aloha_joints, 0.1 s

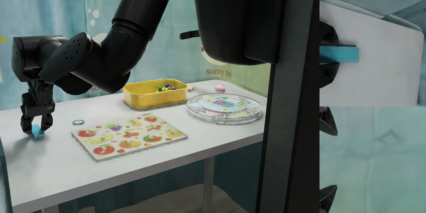R joints -1 -8 -2 -119 -7 40 7, 594 -230 231, 95 13 -27, 14 -99 0, 92. L joints 11 34 18 -105 34 63 -4, 412 471 16, 56 2 -83, 4 -100 0, 31. Camera -656 650 465, 81 -48 -34, -51 -86 0
[0.195, 0.602, 0.319, -1.829, 0.595, 1.100, -0.077, 0.34, -0.026, -0.133, -0.029, -2.074, -0.130, 0.696, 0.124, 1.00]

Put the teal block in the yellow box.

[0.194, 0.611, 0.369, -1.901, 0.630, 1.181, -0.061, 0.21, -0.026, -0.133, -0.029, -2.074, -0.130, 0.696, 0.124, 1.00]
